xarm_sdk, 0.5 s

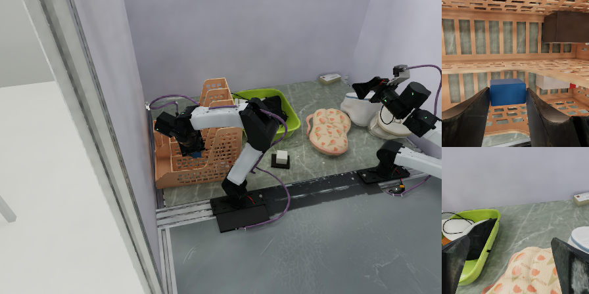R 210 -252 301, 98 10 19, 15 -96 -22, 89. L 194 421 115, 60 -22 -76, -6 -97 23, 39. Camera -667 522 923, 72 -17 -67, -23 -97 -1
right.set_servo_cartesian([210.3, -252.1, 300.9, -49.1, -72.7, -123.5])
right.set_gripper_position(845)
left.set_servo_cartesian([194.3, 421.4, 115.4, 162.9, -36.9, 6.8])
left.set_gripper_position(367)

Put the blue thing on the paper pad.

right.set_servo_cartesian([210.3, -252.1, 300.8, -49.3, -72.8, -123.5])
right.set_gripper_position(850)
left.set_servo_cartesian([193.0, 422.6, 128.5, 163.7, -37.8, 6.8])
left.set_gripper_position(0)
